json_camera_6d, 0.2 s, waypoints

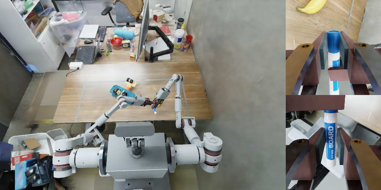R 93 101 1354, -46 74 49, 79 10 61, 16. L 71 70 1382, 74 15 66, 60 -60 -53, 16. Camera 1366, -2 -55 -83
{"right": {"position": [0.093, 0.101, 1.354], "rotation": [-0.403, -0.664, 0.630, 0.790, 0.095, 0.606], "gripper": 0.016}, "left": {"position": [0.071, 0.070, 1.382], "rotation": [-0.314, -0.787, 0.531, 0.600, -0.598, -0.531], "gripper": 0.016}}

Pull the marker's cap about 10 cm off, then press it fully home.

{"right": {"position": [0.092, 0.098, 1.356], "rotation": [-0.380, -0.678, 0.629, 0.796, 0.106, 0.596], "gripper": 0.012}, "left": {"position": [0.072, 0.069, 1.383], "rotation": [-0.316, -0.787, 0.530, 0.599, -0.599, -0.532], "gripper": 0.056}}
